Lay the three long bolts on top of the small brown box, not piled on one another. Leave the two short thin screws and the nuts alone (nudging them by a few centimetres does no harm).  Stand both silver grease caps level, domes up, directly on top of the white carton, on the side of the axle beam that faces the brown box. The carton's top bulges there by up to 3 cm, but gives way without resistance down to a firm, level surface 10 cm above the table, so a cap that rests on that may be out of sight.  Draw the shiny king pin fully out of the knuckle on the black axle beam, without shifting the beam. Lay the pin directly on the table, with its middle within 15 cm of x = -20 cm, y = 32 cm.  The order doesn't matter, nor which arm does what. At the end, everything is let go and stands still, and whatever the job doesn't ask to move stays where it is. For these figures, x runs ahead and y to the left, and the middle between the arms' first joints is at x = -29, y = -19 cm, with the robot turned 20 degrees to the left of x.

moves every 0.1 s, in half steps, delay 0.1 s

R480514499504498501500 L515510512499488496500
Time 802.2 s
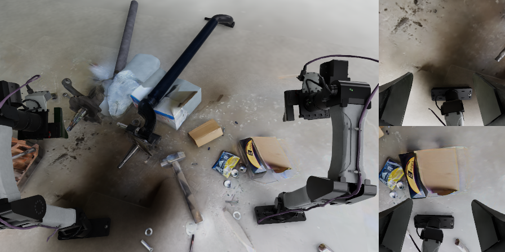C558 R594659357495587548600501507087 L374662341500589545600498504087

R462530501506494501500 L529520524497476492500
R431550501514490502495 L551538545494456485489
R409550505526488501495 L567550561490440481489
R392556507534490502493 L577560576491422475484
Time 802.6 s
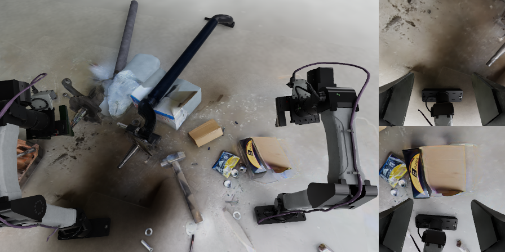C558 R586669356491589545599503513084 L380665344500590543599494514080

R387558516540492503500 L580564585494410471491
R387564520544494506494 L584566587500402470486
R386566524543496508500 L587566592504400470491
R387566518545496512493 L589574594508400471486
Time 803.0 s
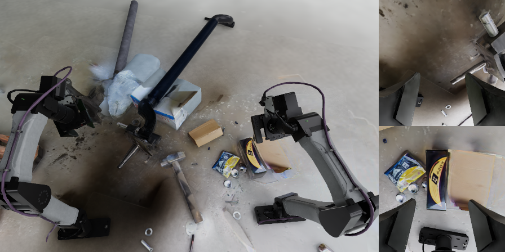C558 R567685351485585551596501527077 L395676356497593537586483549063

R385562516548496516495 L588578600512402471491
R391560500548496518493 L573582592513414475490
R394556491550496522500 L562580584515426480495
R411548467547498524494 L540568568512446485500
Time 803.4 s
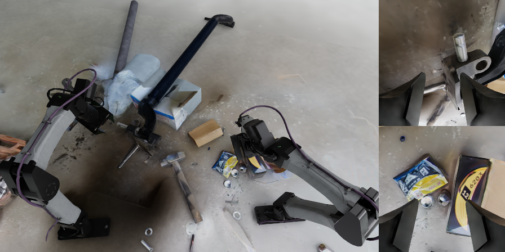C558 R550704346477578559592498539069 L410689368494593536557473578049

R428544447545498526500 L525558556511462491500
R452534431541500527495 L511536538509476495500
R469530426537504529500 L503520523506486499500
R482528437531508528500 L500508514504492502500
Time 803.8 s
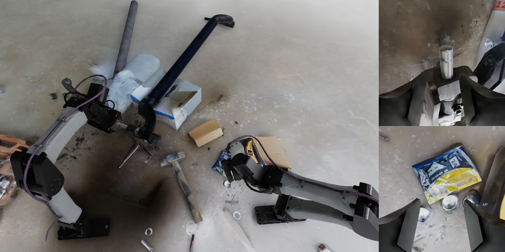C558 R540718331466567566587495550063 L414698375493592539541467585048

R486530448525512525500 L497508508501494504500
R493526475519516523500 L498508502
R493522493516518520500 L498510500
R495506509514518518500 L498510500
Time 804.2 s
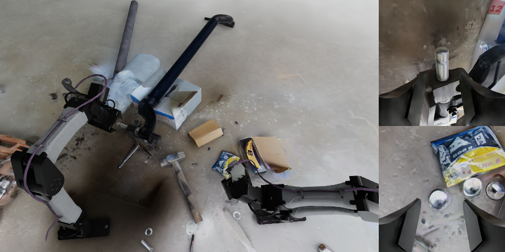C558 R538727319460559570585495553062 L414697376492591541539465585048

R493492511510514517500 L498508500
R491484511508512515500 L498506498
R493482511508508513500
R495484509507508509500
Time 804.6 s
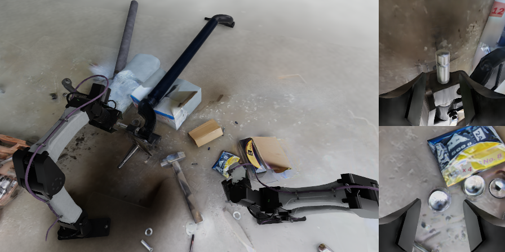C558 R538729320461557573587497549062 L414699377490591540539467586048

R497486508507506507500
R499490506505504505500
R499492504503504504500
R500496502
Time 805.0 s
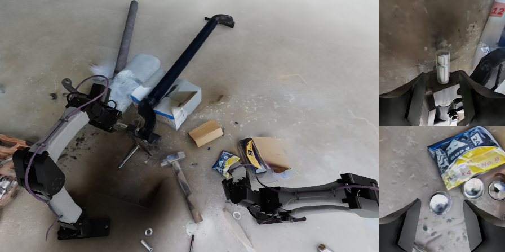C558 R538728321461554575588498547062 L414699377490591540539467586048

hold
hold
hold
hold
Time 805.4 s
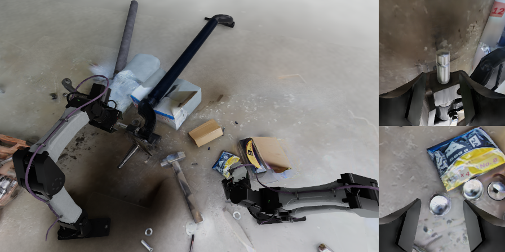C558 R538727321462553576589499546062 L414699376490591540539467586048

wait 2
R496518503 L504514502
R491536507 L509528507498498498500
R491544509 L513536512
R487540508 L516536520
R485518508 L513534522504496499500
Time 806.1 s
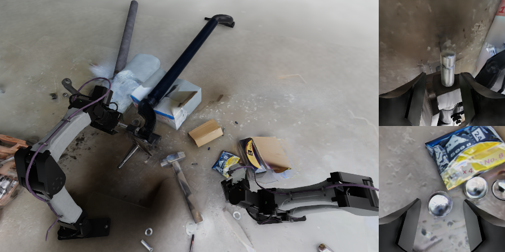C558 R537732321462553576589498546062 L415702375490592537539469587048

R487508504 L511528522504496499500
R496506503 L507516521506496499500
R498508502499494496500 L503508521506496499500
R500508500497494494500 L502506516
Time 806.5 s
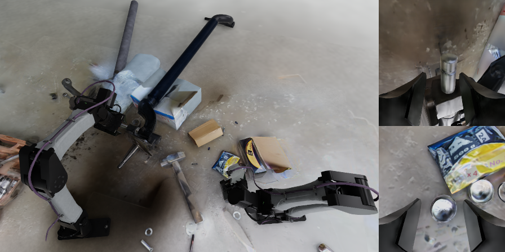C558 R536733322461551577589501545062 L416706376490592537538469587048

R502510500497496494500 L502504514
R500510498497496494500 L500506514
R500508498499496496500 L500504512
R500506498 L501504510
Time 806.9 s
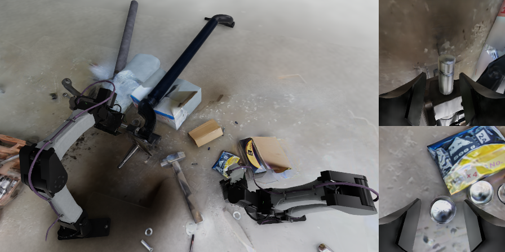C558 R536733322461551576589500546062 L417706377490592538537468587048

R502506496 L501504508
R502506496 L499502504
R504506497
R502506496
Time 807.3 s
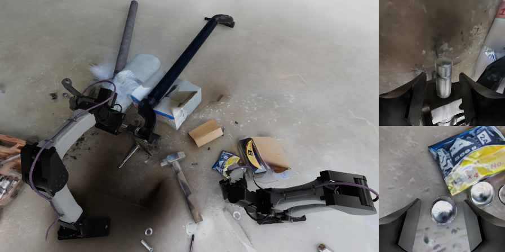C558 R535733322460551576589500546062 L417707378490592539536467587048

R502506496
R502506498
R504506499
R504504499
R504502499499500496461 L500500500500500500460
R504500499499500496461 L500500500500500500460
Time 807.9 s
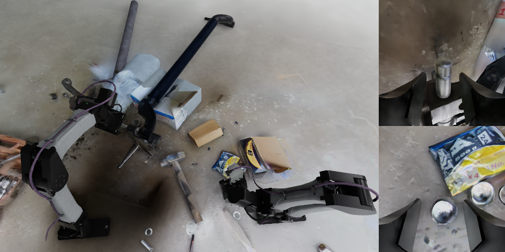C558 R535733322460551576588500547055 L417707378490592539536467587040

R506500499499500496475 L500498500500500500469
R504500499499500496487 L498500498498502500480
R504500499498500498487 L498500498498502500480
R502498498498500498487 L500500498498502500480
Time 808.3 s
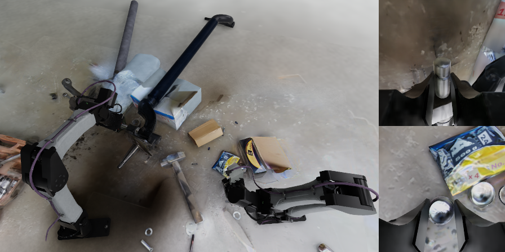C558 R535733322460551576588500547036 L417707379490591539536466587021

hold
hold
hold
hold
hold
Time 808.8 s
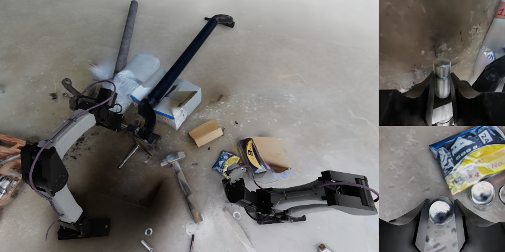C558 R535733322460552575588499547036 L417707379490591539536466587021

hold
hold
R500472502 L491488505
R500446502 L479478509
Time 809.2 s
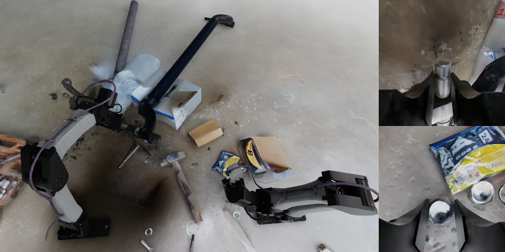C558 R536733322460553575588499548036 L417707379490591539536467587021

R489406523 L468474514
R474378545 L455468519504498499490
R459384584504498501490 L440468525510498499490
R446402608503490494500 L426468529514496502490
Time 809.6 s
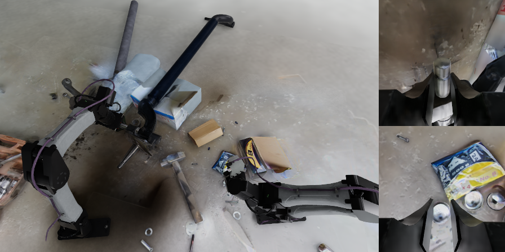C558 R534719326461553575589502545024 L417707379495593536538468587021

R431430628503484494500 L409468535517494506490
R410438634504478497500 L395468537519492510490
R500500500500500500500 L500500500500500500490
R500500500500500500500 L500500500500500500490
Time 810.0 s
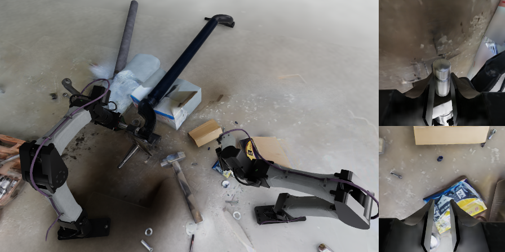C558 R529713344467560572590496544023 L417707379505594535538466586021

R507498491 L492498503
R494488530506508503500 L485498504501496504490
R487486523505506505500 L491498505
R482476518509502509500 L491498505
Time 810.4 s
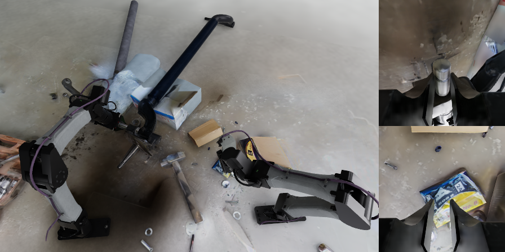C558 R532715341468564570589495545023 L417707379505594534538466586021

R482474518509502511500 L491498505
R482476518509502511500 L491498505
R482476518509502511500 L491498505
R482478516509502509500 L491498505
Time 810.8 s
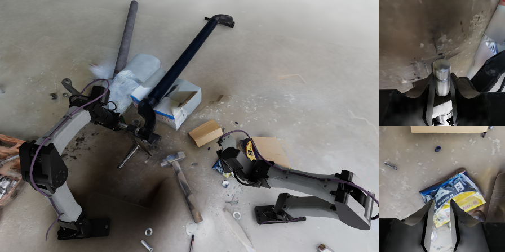C558 R532715341468564570589495545023 L417707379505594534538466586021

R484482514509502509500 L491498505
R489488511507502507500 L492498503
R495492507 L492498503
R499498504 L492498503
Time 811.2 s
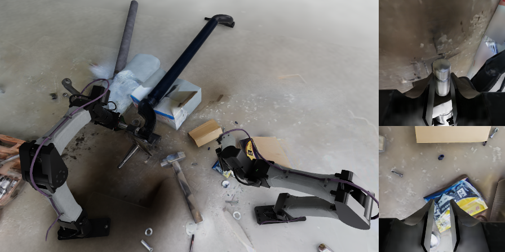C558 R529712343466560572589498545023 L417707379505594534538466586021

L492498503
R504504501 L492498503
R506504499 L494498503
R504504499 L494498503
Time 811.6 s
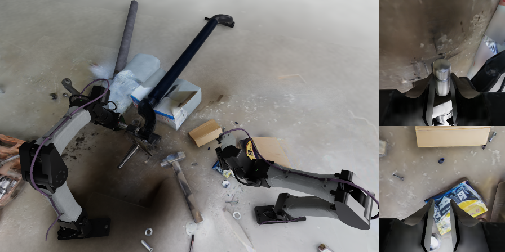C558 R529712344466559573590498544023 L417707379505594534538467586021

R504504497 L494498503
R504504497 L494498503
R504504497 L494498503
R507512477500500500510 L483488506505494511490
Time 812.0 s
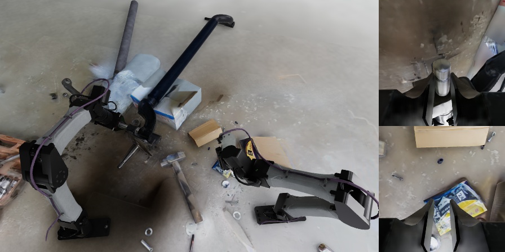C558 R529712344466559574590498543023 L417707379505594534538467586021

R512518455502498500510 L470478510510490519490
R518532424503498504522 L456472517513486524490
R520534404505498511516 L443466521515486526490
R520542410506502513520 L428466527517488522490
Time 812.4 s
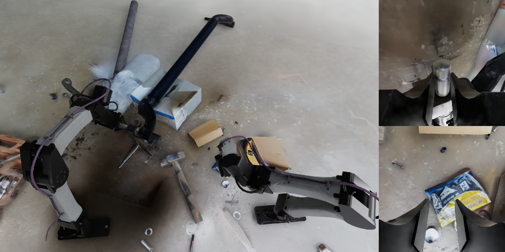C558 R530716336464558573588496547043 L417706379500594534538468587021

R521548426506506513511 L415466532520488521490
R520550456505510511509 L401464536520488519490
R513546479505512511500 L386464542522490517490
R502524496502512512500 L373464546524490517490
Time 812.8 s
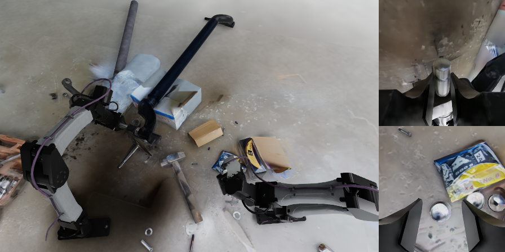C558 R533724324461556573587496549059 L417706379500594534538468587021

R498512500501508510500 L359464551526488517490
R498500500501506510500 L346462555529484522490
R500500498501504506500 L331462559533482524490
R504504499 L321462564535480529490
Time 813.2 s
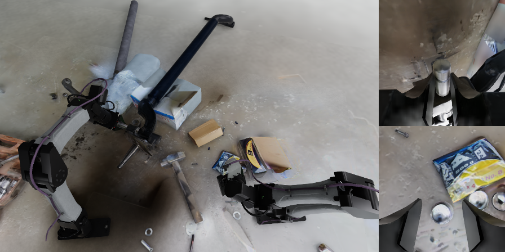C558 R533726324462553576589499546060 L413707380506593535538465586021

R504506497 L361462549529488522490
R504506497 L415466532524496517490
R502504496 L471466521520504504490
L531460524522512487490
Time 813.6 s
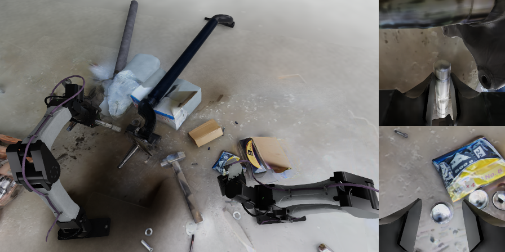C558 R533726324462553576589499545060 L383707385481590538532469589021

L571456529523518477490
L573456531524516473490
L569456531524514473490
L561456530524512473490
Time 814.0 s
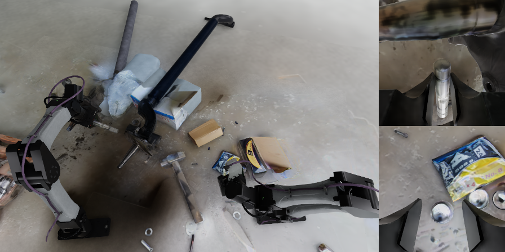C558 R533726324462553576590500544060 L382708384479590538535471589021

L551458529523510475490
L541460525521508476490
L534462518517506480490
L527466511514506484490
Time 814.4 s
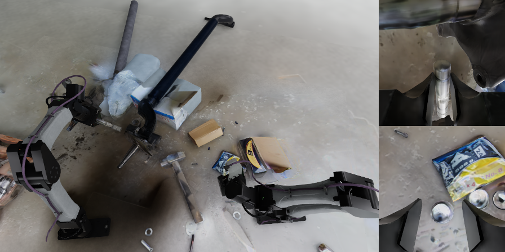C558 R533726324462553576590500545060 L386706387485589543536465587021

L521474507510504487490
L514486504505504491490
L508500503
L504506501
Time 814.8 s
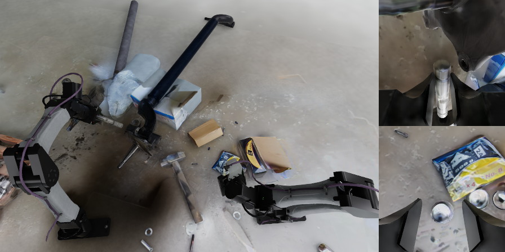C558 R533726324462553576590500545060 L389702388491587548535458583021

L500508500
L498508502
L496508501
L498506502
L498508500
L500506500
L498506500
L498506500
R502514496498498498500 L486498482
R503528492497496496500 L474488464
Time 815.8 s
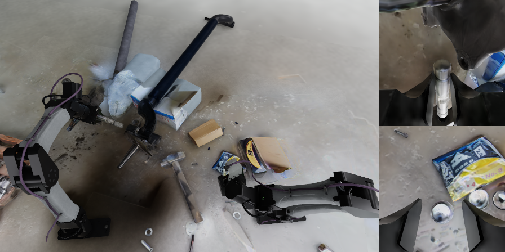C558 R533726324462553576590500545060 L390702388492587548535457583021

R503536490497496496500 L461480428492500503490
R497534490496494499500 L442460400489502507490
R489522491496494503500 L438452371478504513490
R487516492495496507500 L440462349464506516490
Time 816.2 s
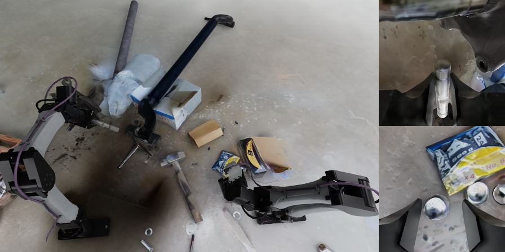C558 R536732322465556575589495545060 L384701381490588546533460585021

R483506492495496507500 L448492334449508520490
R485504492495496507500 L448520320435508522490
R487504492495496505500 L448560322431506521490
R489504493495496505500 L450584324433506522490
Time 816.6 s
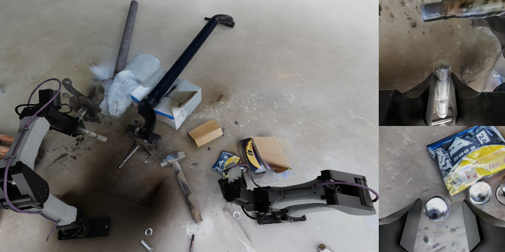C558 R536733322464555575589496546060 L376697364484593534536473589021

R489504493496496503500 L462612356443506517490
R491504493496496503500 L474624388454508514490
R491502493496496503500 L483618429470508510490
R495502493496496501500 L483606458483508510490
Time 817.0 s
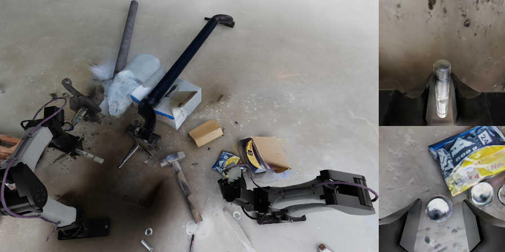C558 R535733322463555575589497546060 L372714347480597514536494593021

R497502496 L481586471487506508490
R499502496 L483576472485506508490
L484556468479506507490
L487544460475506507490
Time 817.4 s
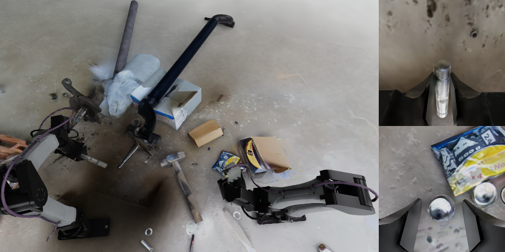C558 R534733322462555574588498547060 L371724348479596518536490593021

L490532452473506507490
L491528446473506507490
L491528442469506504490
L493528441469506504490
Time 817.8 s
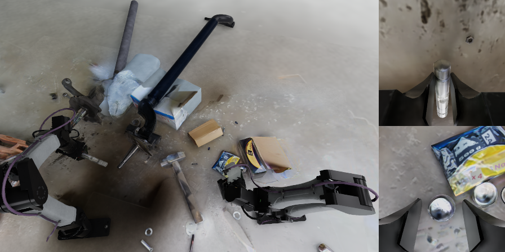C558 R534733322462555574588498547060 L370726350478595520536489593021

L495524443471506502490
L498518449475504503490
L501510458480504499490
L504506466484502498490
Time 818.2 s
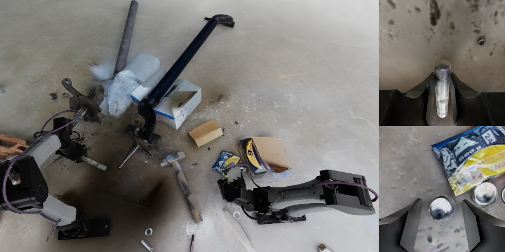C558 R534733322462555574588498547060 L369728347476596515539495592021

L505504474488500498490
L504502482492500499490
L503502488
L503502494
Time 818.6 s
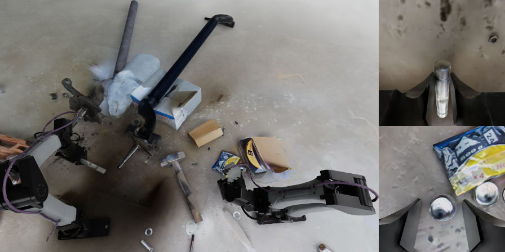C558 R534733321461556573588499548060 L369729344476597510539500592021

hold
hold
hold
R502502502500502500463 L502518498
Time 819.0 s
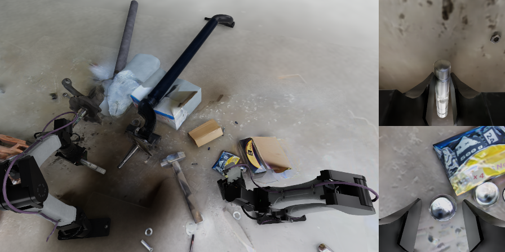C558 R534733321461556573588499548060 L369729343476597510539501592021

R501502504500502500463 L502536498
R501502504500502498476 L500544500
R501502504500502498487 L497540512
R503502504500502498487 L495522524510500501490
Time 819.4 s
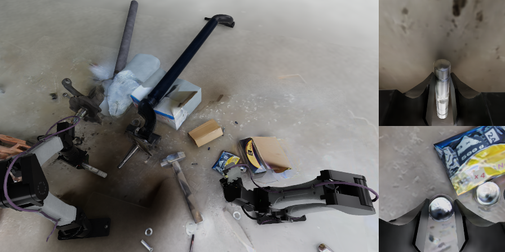C558 R534734321461556573588499548036 L370733340477597505539504592021

R503502504500502498487 L496520520508500501490
R501502504 L496518520508500501490
R501502504 L496516520508498501490
R501502504 L496516520508498503526
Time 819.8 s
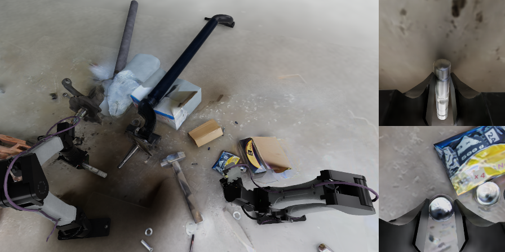C558 R534734321461556573588500548036 L370734340478597505540504592021

L496516520508498503526
L496512518508498503523
L497508512
L499484504
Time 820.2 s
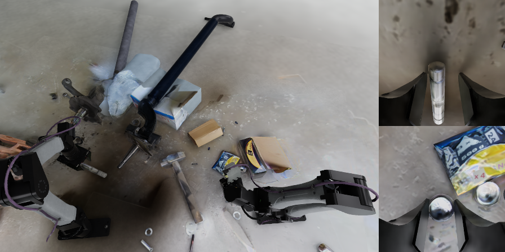C558 R534734321461556573588500548036 L370735342477597509540501592046

L500460500
L498422498
L496386498
L494358483
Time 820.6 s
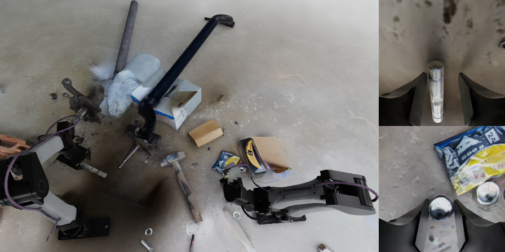C558 R534734321461556573588500548036 L369732343477597509539501592046

L495350463
L497366443492500499500
L496384435488500497500
L500408436486502496500
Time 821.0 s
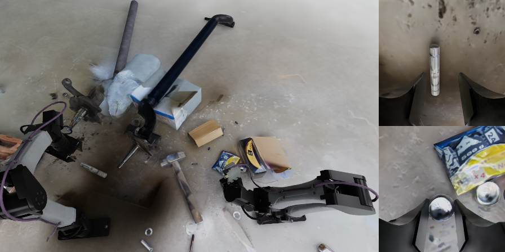C558 R534734321461556573588500548036 L368712344475596514538496592046

L501422442488504497500
L506444452490504497500
L507458465494504497500
L507468473496504499500
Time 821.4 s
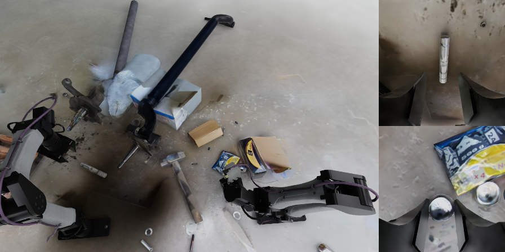C558 R534734321461556573588500548036 L367704339476597510537500593046

L505470476
L504470480
L504470482
L504474486
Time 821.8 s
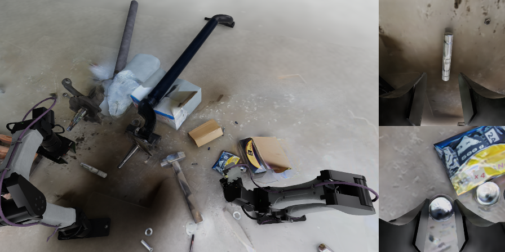C558 R534734321461556573588500548036 L367703338476597509538501593046

L501482490
L501494492
hold
hold
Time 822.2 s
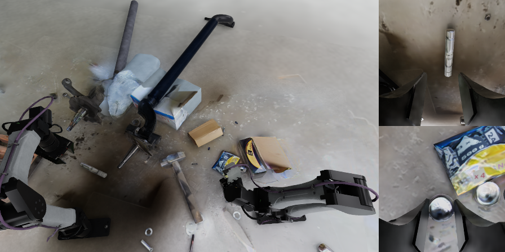C558 R534734321461556573588500548036 L368700336476597509539501592046

hold
L499502504
L499502504
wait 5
R500490498
R499480492
R499464490
R497448490
